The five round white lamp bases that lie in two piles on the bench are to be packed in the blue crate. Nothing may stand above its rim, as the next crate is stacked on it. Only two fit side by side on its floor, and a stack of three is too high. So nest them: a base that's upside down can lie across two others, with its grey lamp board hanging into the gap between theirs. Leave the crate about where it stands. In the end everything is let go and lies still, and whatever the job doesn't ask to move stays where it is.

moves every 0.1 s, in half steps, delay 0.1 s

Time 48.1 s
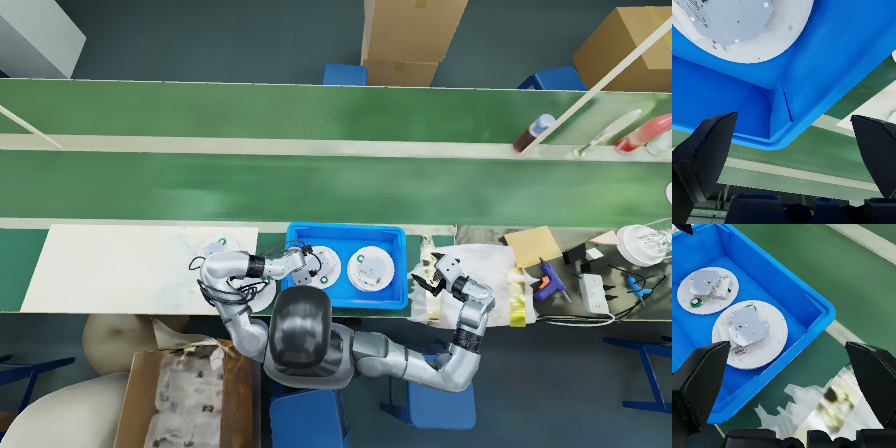C571 R561706292442559556571503571082e565683224 L464734305490593535406502466081e427672280

L425514496508544506500
L426516494506540507500
L426516494506538507500
L419516496505534504500
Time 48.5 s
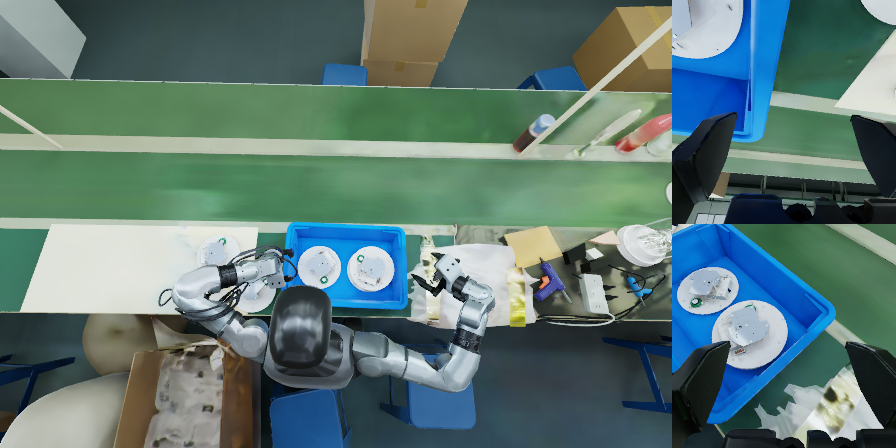C571 R561706292442559556571503571082e565683224 L450735306497590543401502488081e414671267

L415518496503532503500
L407520493502526505500
L402522491500524504500
L393526491498514504500
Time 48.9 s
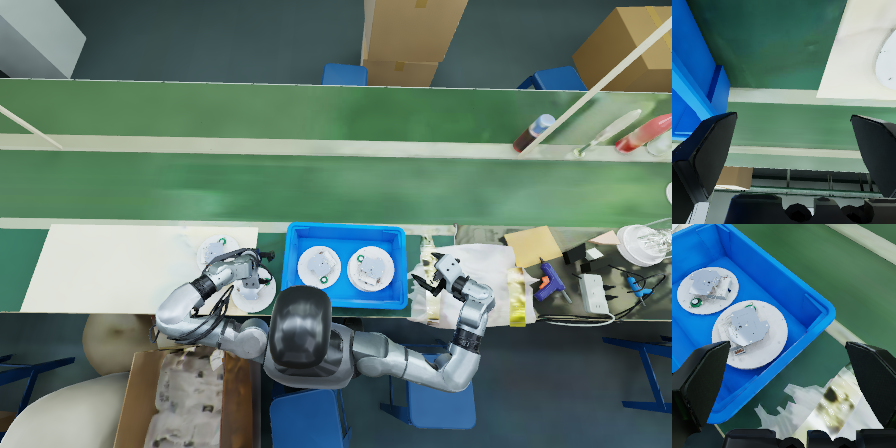C571 R561706292442559556571503571082e565683224 L437736307503588547400503502081e407674255

L385528490496506505500
L381530488494492504500
L378532485491480505500
L384532485490474502500
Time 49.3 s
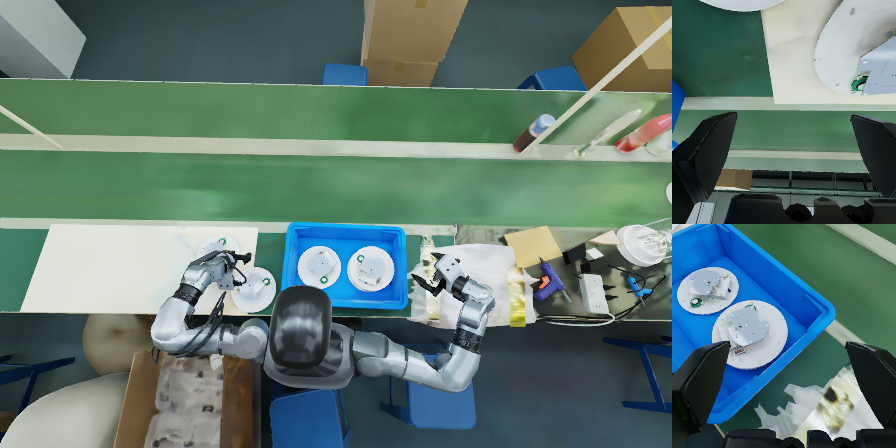C571 R561706292442559556571503571082e565683224 L415740306503588547400501504081e405676247

L389532485491474501500
L416524488493480501500
L440516492495484502500
L470510494496492500500
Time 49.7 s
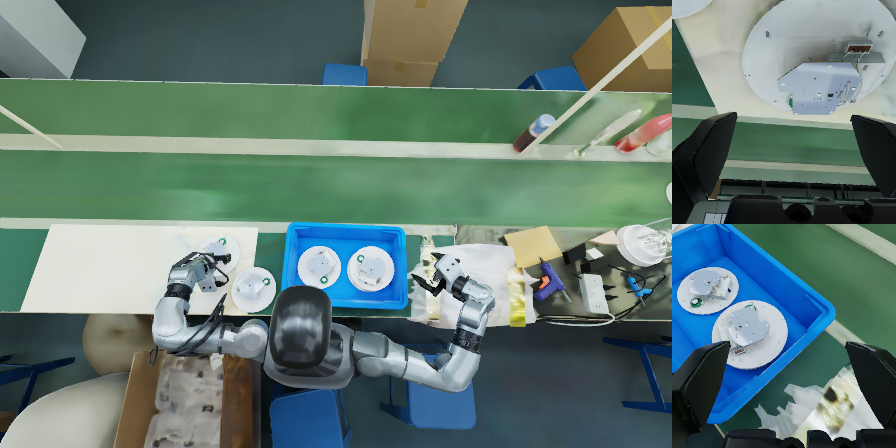C571 R561706292442559556571503571082e565683224 L399744304497590544400501492081e405677247

L485508494496496498500
L494506493
L499506493
L499506493
